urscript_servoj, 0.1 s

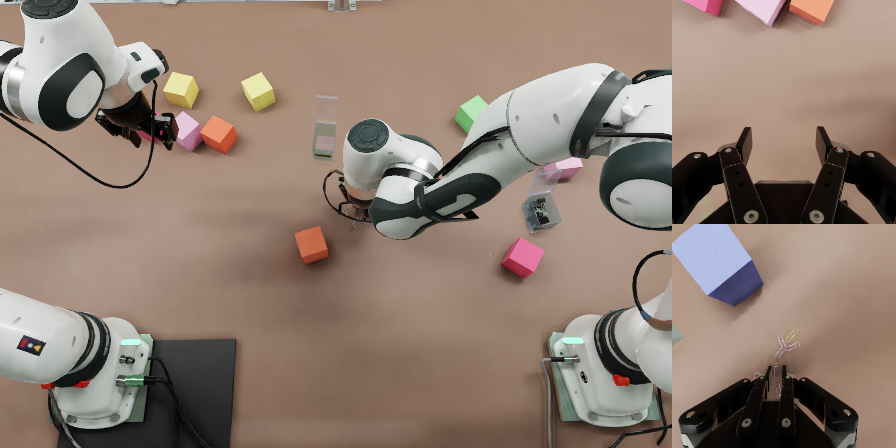R joints 39 32 18 -118 -18 147 113, 314 -37 18, 0 -2 -100, -68 -73 1, 20. L joints -19 -22 -1 -148 0 127 -14, 380 391 241, 0 0 -100, -12 -99 0, 63. Camera -95 17 1036, 35 1 -94, 0 -100 -1
servoj([0.6742, 0.5548, 0.3111, -2.0659, -0.3146, 2.5732, 1.9677]) # right
rq_move(196) # right
servoj([-0.3372, -0.3858, -0.0220, -2.5915, 0.0024, 2.2079, -0.2454]) # left
rq_move(74) # left

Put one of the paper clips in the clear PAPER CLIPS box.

servoj([0.6696, 0.5686, 0.3106, -2.0687, -0.3176, 2.6056, 1.9657]) # right
rq_move(197) # right
rq_move(76) # left
